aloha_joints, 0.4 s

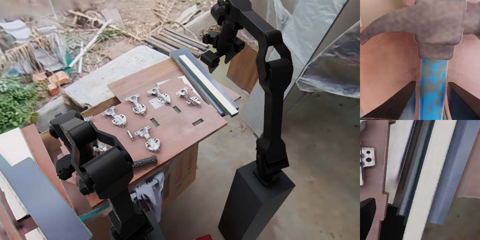R joints -7 111 115 -84 -2 -23, 396 -273 194, 17 2 -98, 27 -96 3, 86. L joints 14 87 54 -59 2 -68, 230 280 48, -3 -5 -100, 99 -13 -3, 20. Camera -237 217 725, 61 -31 -73, -45 -89 0
[0.251, 1.525, 0.939, -1.025, 0.038, -1.191, 0.24, -0.122, 1.943, 2.009, -1.462, -0.037, -0.396, 1.00]

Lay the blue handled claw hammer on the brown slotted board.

[0.251, 1.525, 0.935, -1.018, 0.039, -1.191, 0.51, -0.122, 1.943, 2.009, -1.462, -0.037, -0.396, 1.00]
